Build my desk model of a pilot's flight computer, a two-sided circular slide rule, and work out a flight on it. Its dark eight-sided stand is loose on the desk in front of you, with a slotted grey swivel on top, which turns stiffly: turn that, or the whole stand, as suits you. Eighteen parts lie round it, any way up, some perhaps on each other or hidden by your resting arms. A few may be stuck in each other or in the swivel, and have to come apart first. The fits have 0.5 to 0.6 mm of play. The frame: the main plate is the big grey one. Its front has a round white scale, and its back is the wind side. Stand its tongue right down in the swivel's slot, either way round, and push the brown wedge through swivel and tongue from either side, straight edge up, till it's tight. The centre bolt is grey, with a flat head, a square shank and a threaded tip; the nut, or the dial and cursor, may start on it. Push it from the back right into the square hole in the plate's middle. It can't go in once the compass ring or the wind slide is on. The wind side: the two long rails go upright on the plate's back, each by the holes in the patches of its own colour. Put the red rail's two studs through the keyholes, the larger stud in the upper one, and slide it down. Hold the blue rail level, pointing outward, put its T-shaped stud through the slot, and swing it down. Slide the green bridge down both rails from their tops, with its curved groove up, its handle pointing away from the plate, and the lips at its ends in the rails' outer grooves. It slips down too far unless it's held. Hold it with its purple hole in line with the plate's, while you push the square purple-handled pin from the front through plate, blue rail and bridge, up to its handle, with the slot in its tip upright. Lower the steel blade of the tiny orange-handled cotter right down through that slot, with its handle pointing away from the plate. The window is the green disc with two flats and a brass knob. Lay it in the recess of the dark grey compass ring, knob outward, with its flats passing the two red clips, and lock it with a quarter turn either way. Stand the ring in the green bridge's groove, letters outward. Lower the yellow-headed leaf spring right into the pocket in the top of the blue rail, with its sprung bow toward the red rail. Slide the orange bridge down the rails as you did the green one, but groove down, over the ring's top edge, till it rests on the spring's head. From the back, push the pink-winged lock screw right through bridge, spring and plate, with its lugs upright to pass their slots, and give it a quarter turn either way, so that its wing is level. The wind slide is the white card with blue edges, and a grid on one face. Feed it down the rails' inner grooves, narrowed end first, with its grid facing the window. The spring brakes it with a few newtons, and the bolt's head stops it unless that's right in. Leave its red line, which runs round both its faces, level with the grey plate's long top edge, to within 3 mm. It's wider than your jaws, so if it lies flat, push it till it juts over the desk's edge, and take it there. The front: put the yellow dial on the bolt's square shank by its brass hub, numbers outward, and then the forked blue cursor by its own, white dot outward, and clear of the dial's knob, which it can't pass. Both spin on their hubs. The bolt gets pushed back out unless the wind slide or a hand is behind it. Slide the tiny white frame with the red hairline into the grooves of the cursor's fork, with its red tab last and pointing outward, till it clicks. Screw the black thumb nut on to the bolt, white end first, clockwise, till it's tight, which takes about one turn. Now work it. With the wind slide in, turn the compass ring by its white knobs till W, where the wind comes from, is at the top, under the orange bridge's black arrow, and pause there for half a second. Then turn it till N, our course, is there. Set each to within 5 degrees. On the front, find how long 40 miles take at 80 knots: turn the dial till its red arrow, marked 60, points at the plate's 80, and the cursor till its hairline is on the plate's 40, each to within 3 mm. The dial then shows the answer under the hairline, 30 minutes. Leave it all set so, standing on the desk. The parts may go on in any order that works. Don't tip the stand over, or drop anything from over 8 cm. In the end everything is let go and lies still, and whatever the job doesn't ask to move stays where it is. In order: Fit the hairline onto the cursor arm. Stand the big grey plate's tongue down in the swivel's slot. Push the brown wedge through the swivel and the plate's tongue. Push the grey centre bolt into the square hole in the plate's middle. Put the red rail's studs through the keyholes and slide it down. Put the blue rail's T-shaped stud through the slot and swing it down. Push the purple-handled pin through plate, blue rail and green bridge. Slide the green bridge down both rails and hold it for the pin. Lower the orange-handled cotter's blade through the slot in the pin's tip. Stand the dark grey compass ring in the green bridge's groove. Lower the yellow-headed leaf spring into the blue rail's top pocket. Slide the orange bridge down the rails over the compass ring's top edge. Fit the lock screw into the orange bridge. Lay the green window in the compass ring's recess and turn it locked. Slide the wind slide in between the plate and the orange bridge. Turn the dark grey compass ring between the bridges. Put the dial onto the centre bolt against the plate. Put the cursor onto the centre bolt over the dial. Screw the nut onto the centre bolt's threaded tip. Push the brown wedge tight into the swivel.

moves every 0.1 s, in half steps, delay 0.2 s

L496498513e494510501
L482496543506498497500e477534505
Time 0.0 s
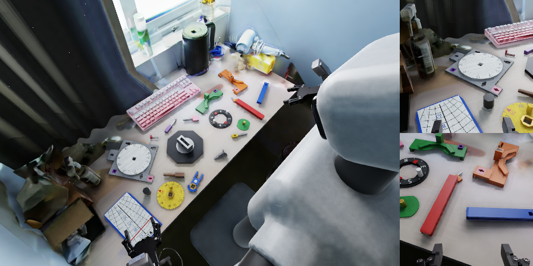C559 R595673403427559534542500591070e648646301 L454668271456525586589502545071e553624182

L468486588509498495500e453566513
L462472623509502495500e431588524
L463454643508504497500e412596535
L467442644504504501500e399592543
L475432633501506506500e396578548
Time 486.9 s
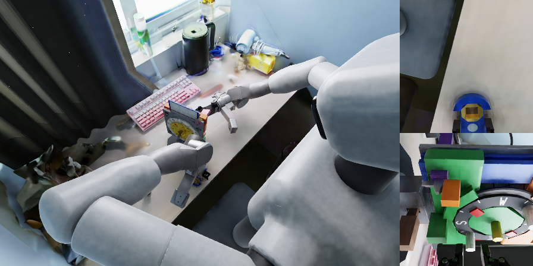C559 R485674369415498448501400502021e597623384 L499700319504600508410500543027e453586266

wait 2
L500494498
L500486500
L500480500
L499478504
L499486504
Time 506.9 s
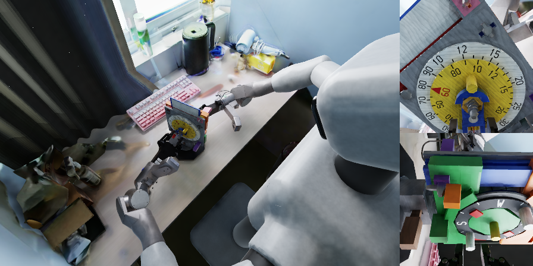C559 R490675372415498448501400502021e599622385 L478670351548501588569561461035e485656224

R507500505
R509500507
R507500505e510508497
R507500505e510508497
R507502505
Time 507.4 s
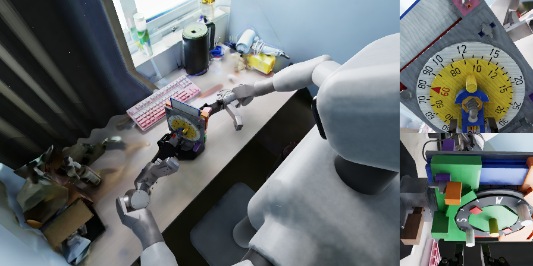C559 R491675373415498447501400502021e600622385 L478671351548501588569560461035e485656223

R509502505
R505502503
hold
hold
hold
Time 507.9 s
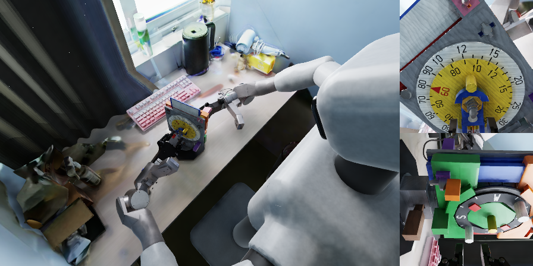C559 R493674374415498448501400502021e602623385 L478671351548501588569560461035e485655223

L502498500499504504500e490494501
L502494498496514515500e462480506
L497490492490526528500e431456510
L481494481484532539500e408432510
L456498464478532546500e402412504
L429500446473526549500e408398495
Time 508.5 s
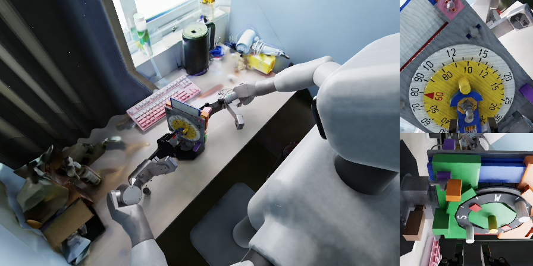C559 R493675374415498448501400502021e602623385 L478670349558513580555566449035e476649224

L407498433471520549500e423394485
L400494428474512542500e442402480
L412492436478506532500e463422479
L443492458487502518500e480452487
L478494485495500507500e491480495
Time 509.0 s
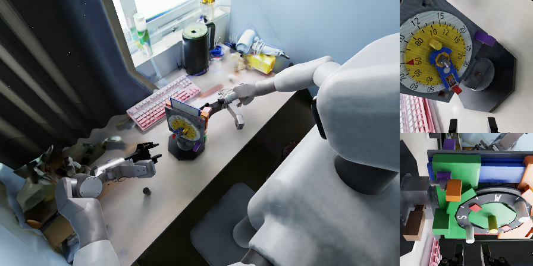C559 R493675374415498448501400502021e602623385 L460670334559553561518565426035e457627222

L495500497
hold
hold
hold
L506504501496502503500e498496502
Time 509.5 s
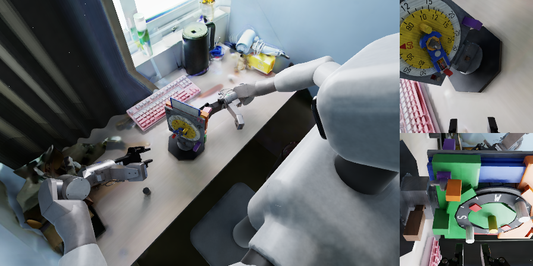C559 R493675374415498448501400502021e602623385 L454670330556559558514563423035e455621221

L514514498489506510500e493488505
L523528491481512519500e487476510
L527538480472516528500e484464513
L522544468465518536500e480454515
L512544456464518542500e480448515
L496542444462516546500e483442511
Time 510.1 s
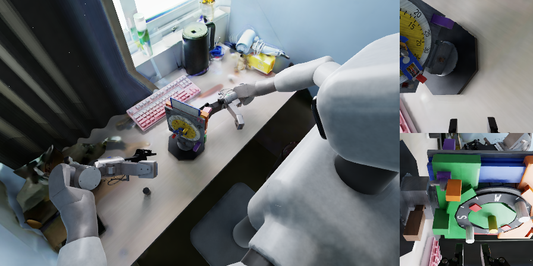C559 R493675374415498448501400502021e602623385 L458677326550576542498549413035e452616222

L482536436465512548500e485440508
L470526436468510545500e488442504
L466516434474508542500e492446501
L465508442479504535500e495454497
L473502455486504526500e497466496
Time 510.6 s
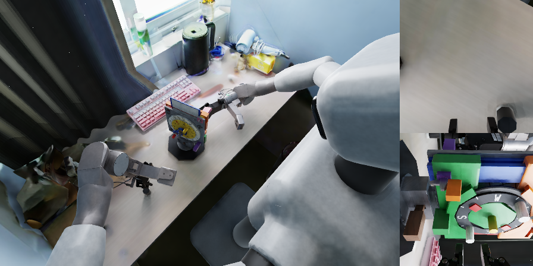C559 R493675374415498448501400502021e602623385 L454687311516598510476514404035e449603225

L484498474492502517500e500478498
L494498489497500507500e500490498
hold
hold
hold
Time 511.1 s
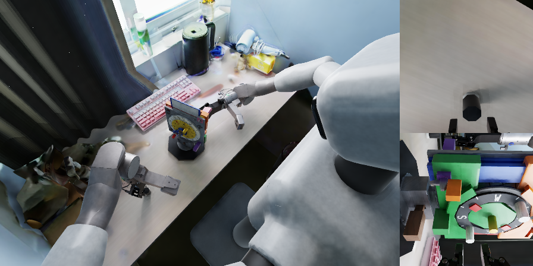C559 R493675374415498448501400502021e602623385 L449688303500600500473500404035e448596225

hold
L500508500
L500514500
L500522500
L502526502e496490515
L502524502500498500500e496486517
L500514500
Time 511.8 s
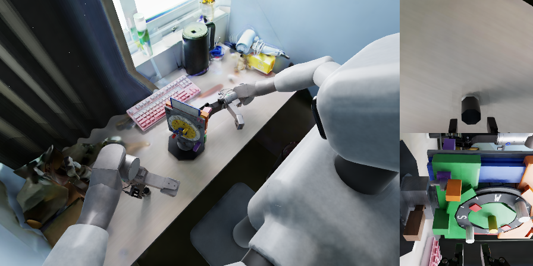C559 R493675374415498448501400502021e602623385 L449691303500600501473501404035e448597225

L500510502
L503512504
L502514502
L502514502e498488514
L502512502e498484514
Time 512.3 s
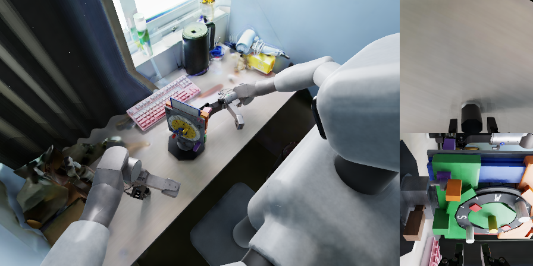C559 R493675374415498448501400502021e602623385 L449694303500600501474500403035e448595227

L498506500
L500504502500500500465
L503502504500500500465
L503500504500500500477
L502500502500500500477
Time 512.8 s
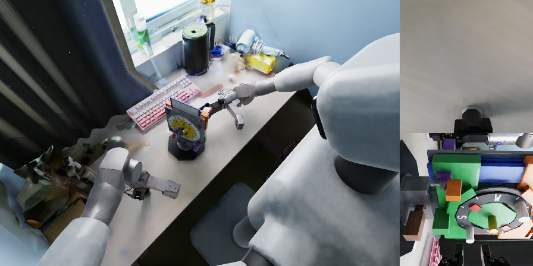C559 R493675374415498448501400502021e602623385 L449696303500600500474500403024e447594229

L502500502500500500477
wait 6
R500498500e502502500
R496498501496506501500e510504499
R490494503492514501500e521510495
R488492504490520501500e533514493
R490486512488526502500e543516490
R490484518484530498500e551516486
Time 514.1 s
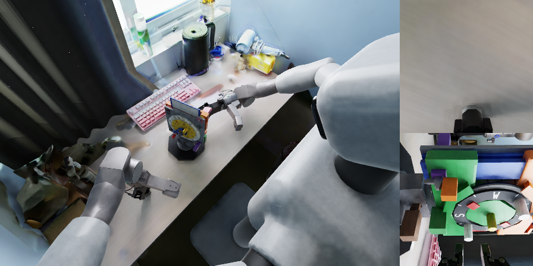C559 R490673375411495456502400506021e606625384 L449696303499600500474500403024e447594229

R494482527479534495500e558514483
R499480535478536491500e564512482
R508480539476536487500e568506480
R518478538471534484500e569502478
R526480528471528480500e571496477
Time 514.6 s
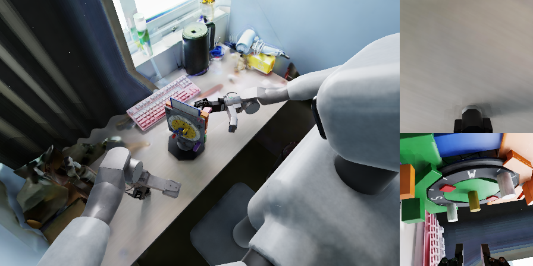C559 R488670383401496483500402521021e618628380 L449696303499600500474500403024e447594229

R533482517468524476500e569488478
R539482502468518474500e566482478
R542482482468510472500e562476479
R543482463470504472500e556472482
R544482445472498474500e548470485
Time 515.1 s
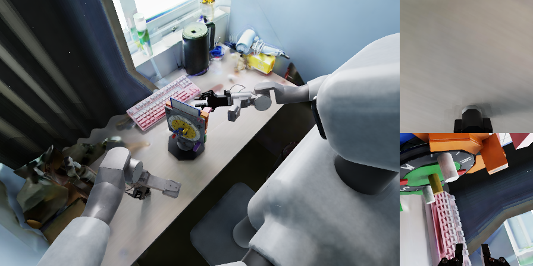C559 R495666388402517504487414549021e634625375 L449696303499600500474500403024e447594229

R544484431474492474500e542468486
R543486423476490475500e535470489
R539486423481488479500e527472492
R534490430483488482500e519476495
R526492446488490486500e514480498
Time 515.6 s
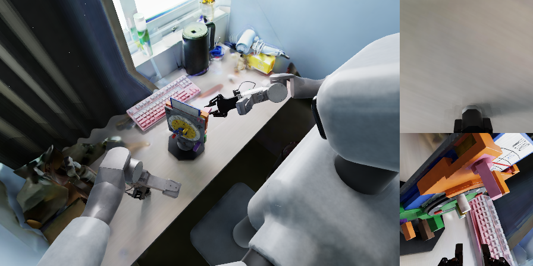C559 R506662373409540493466434567021e645619371 L449696303499600500474500403024e447594229

R517494465495494491500e508488499
R506496487e504496499
R501500496
hold
hold
